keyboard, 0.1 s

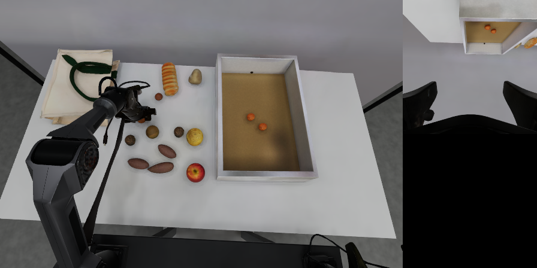R 338 430 -75, 2 43 90, -100 1 1, 99. L -240 730 338, -2 99 14, -99 0 -11, 50. Camera 758, 0 94 35, 100 0 0

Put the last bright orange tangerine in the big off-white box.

L> f2
